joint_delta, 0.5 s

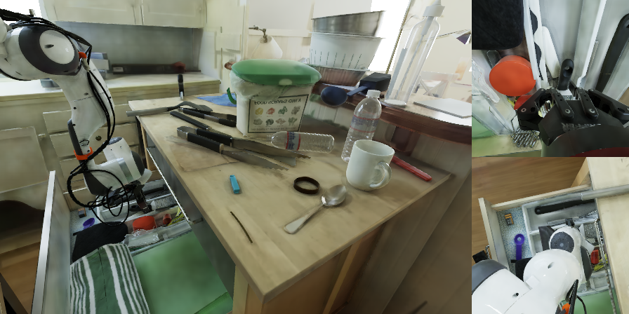R joints 25 73 -13 -101 -57 189 98, 522 173 -376, 22 0 -98, 31 95 7, 38. Camera 197 -636 312, 66 59 -48, 68 -73 4

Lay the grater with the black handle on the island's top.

R493515505517501499496499
